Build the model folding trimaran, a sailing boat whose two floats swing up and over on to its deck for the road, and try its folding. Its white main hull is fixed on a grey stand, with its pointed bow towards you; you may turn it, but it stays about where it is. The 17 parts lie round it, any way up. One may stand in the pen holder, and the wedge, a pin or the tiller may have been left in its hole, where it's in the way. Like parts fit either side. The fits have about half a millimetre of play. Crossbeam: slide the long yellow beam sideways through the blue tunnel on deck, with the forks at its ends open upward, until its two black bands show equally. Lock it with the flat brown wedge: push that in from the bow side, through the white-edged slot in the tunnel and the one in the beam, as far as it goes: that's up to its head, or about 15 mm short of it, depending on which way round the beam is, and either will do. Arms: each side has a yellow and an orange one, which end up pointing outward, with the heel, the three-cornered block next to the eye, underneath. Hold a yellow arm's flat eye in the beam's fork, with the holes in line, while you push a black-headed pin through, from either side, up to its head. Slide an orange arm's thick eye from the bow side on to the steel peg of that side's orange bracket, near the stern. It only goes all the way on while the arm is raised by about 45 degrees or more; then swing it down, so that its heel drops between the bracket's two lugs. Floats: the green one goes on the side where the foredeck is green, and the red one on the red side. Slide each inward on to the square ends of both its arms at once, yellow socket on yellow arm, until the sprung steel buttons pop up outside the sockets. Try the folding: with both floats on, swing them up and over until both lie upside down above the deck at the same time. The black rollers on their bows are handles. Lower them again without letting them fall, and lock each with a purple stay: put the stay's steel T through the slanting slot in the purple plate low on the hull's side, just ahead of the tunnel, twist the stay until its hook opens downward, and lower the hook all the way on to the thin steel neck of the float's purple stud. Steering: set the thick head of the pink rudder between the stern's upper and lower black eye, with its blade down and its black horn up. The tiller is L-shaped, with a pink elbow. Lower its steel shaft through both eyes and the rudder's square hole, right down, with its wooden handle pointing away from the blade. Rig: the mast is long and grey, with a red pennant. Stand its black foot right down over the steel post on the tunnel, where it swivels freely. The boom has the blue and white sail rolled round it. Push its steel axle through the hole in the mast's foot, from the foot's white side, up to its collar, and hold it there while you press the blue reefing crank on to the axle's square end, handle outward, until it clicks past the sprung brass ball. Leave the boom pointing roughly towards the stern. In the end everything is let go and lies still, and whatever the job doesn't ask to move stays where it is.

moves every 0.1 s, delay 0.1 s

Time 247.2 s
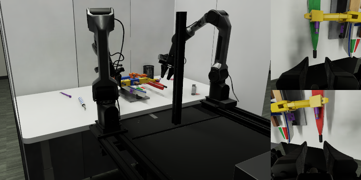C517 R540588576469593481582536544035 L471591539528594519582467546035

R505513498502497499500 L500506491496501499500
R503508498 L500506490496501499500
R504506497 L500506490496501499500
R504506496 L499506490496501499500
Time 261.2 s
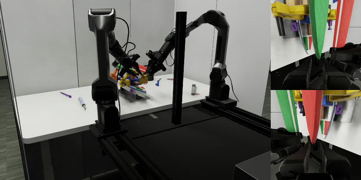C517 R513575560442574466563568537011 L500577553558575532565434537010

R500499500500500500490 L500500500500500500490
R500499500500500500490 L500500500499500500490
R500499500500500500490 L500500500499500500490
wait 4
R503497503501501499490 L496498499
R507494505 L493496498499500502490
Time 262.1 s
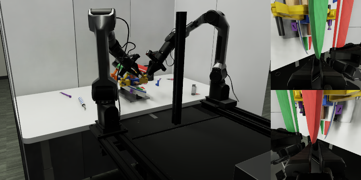C517 R513575560442574466563568537011 L500577553558575532565434537010

R513492508502501497490 L486493494499499503490
R518490512503500496490 L482490491498500504490
R524491516503500494490 L476491487497500505490
R528492518504500493490 L472493485497500506490
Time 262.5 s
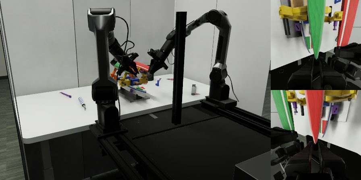C517 R518573562444577468566564539010 L496575550555578531568437538010

R532498520504501493490 L468498483496500507490
R534502521504501492490 L466503481496500508490
R535510521504500491490 L465510480495500508490
R536517520505500491490 L465517479495500509490
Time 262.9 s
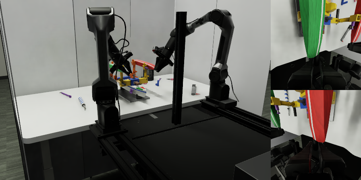C517 R527573568450582471571558541011 L486574545549583528572444541010

R533525519505500491490 L468525480495500509490
R531530517505499491490 L471530482495501509490
R524534513505498491490 L477533487496502508490
R518537512506498492490 L481536492497502509490
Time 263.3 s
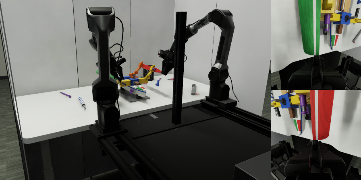C517 R537581573459587475577549542011 L476582538541588522576453545010

R511536509506498493490 L487537496497501508490
R506535506505498494490 L491536498497501508490
R501531504505499494490 L496533501498501507490
R499529503505499495490 L499530503498501507490
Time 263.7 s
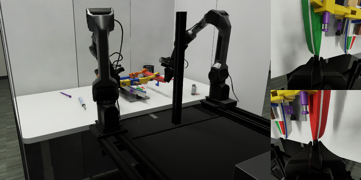C517 R540592574465591478580541544011 L473593537534592518580461547010

R497524501504499496490 L501525503499501506490
R497519501503499496490 L501520503499500505490
R498512501502499497490 L500512503500500503490
R500506501 L499507502
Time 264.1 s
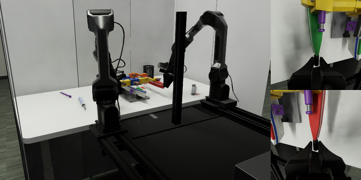C517 R539599574469593480581537546011 L474600538530594516581466547010

R501503502 L498504501
R501502502 L498503501
R501502502 L498503501
R501502502 L498503501
R501502502 L498503501
R500502501 L498503501
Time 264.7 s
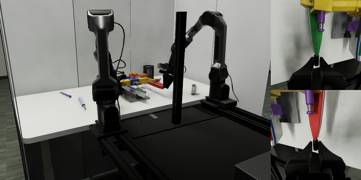C517 R539599574470593481581536547011 L474600538530594516581466547010

L498503500
L499502500
hold
hold
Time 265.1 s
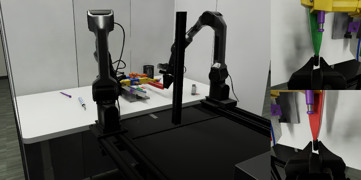C517 R539599574470594481581535547011 L474600538529594516582466547010

hold
R500500500500500500518 L499501499500500500518
R500500500500501500518 L500501499500500500518
R500500500500500500514 L500500499500501500514
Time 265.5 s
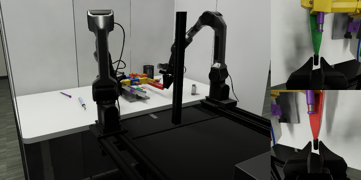C517 R539599574470594481581535547026 L474600538529594517582466547026

L500500498
L501500497
L501500497
L501500497
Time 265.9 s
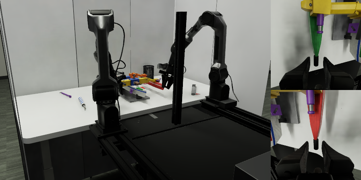C517 R539599574470594481581535547027 L473600539529594517582467547027

R502495501 L499496496
R504490502 L498491495
R506479504 L496486495
R508469506 L496482495
R513466522502505495511 L498485496
R517468537504509489511 L499491497
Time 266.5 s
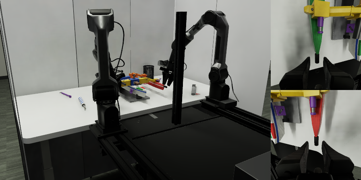C517 R540592577471594483581534548032 L472597538528594518583467545027

R515484555509514483506 L500495497
R512500566512517480500 L501496498
R508511569514519480500 L501496498
R506513569515519481500 L501496498
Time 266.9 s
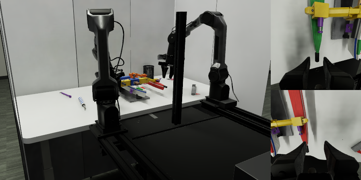C517 R543590596488599498592512537038 L472597538528594517583467546027

R503511573519520484500 L501496498
R501510577522521485500 L501496498
R498507580525521487500 L501496498
R495505581527521489500 L501496498
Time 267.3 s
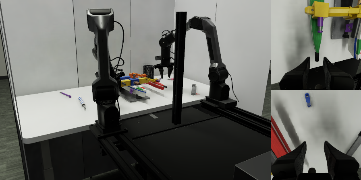C517 R543596625510596524598486513038 L472596537529594517582467546027

R492502577529519493500 L500498499
R491500572529517495500
R488498570531516498500
R484496571533515501500
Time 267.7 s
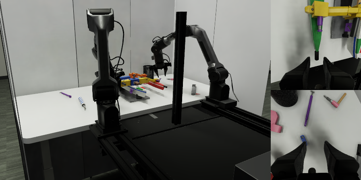C517 R539598646521585548598480492038 L472596537529594517582467546027

R488503559528511502500
R493511547521508502500
R499513529512504502500
R502512518506502501500
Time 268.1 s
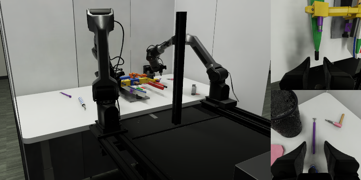C517 R535603662526571565596485478038 L472596537529594517582467546027

R504504510503501501500
R504498508
R504495506
R504495505
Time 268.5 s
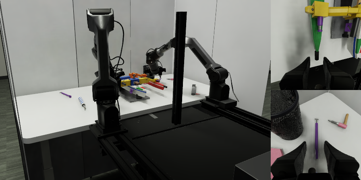C517 R535605663525570566597486478038 L472596537529594517582467546027

R504496505
R504496505
R504496505
R504496504
R504496505
R504496505
R504496505
R504495504
R504495504
R504496504
R503496503
R503496503
R503496503
R503496503
R503496503
R502497503
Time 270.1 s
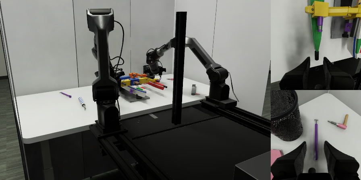C517 R536605664526570567596486478038 L472596537529594517582467546027

R501497502
R500497501
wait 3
R501501501
R502504502
R503510505
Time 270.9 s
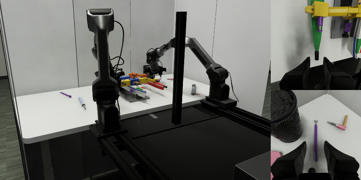C517 R536604664526570567596486477038 L472596537529594517582467546027

R504514506500501500500
R504516505
R503515504
R502512503
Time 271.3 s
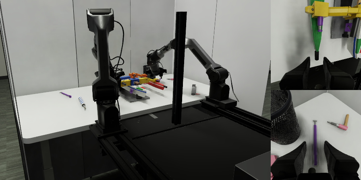C517 R538609666526570567596486476038 L472596537529594517582467546027

R501511503
R501509503
R501510503
R501510503
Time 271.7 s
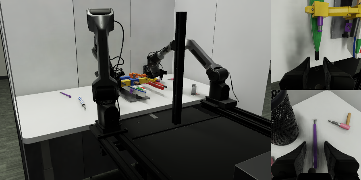C517 R538611667526570567596487476038 L472596537529594517582467546027

R501508502
R501506501499500500462
R500504500499500500462
R500503500500500500476
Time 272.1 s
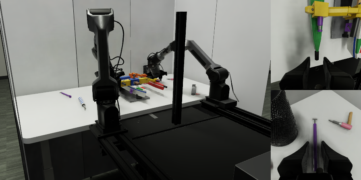C517 R538612668526570567596487476002 L472596537529594517582467546027

R500504499
R500504499
R500504499
R500505499
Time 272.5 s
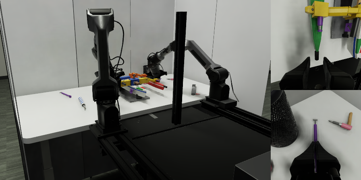C517 R538612668526569567596487476000 L472596537529594517582467546027

R500505499
R500504499
R500504499
R500504499
R500504499
R500504499
R500504499
R500504499
R500503499
R500503499
R500503499
R500503499
R500503499
R500503499
R501503499
R500502499
R500502499
R500502499
R500502499
R500502499
R500502499
R500502499
R500502499
R500502499
R500502499
R501502499499500499525
R501501499499500499525
R501501499499500499517
hold
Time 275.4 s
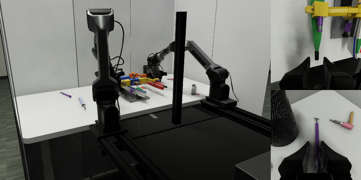C517 R538614668526570567596486476024 L472596537529594517582467546027

R500495500
R500495500
R500495500
R500493500
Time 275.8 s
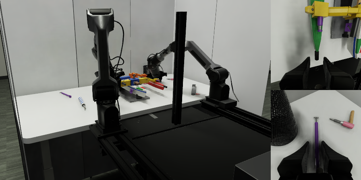C517 R538614668526570567596486476024 L472596537529594517582467546027

R499490499
R498485497
R497479495
R497477494
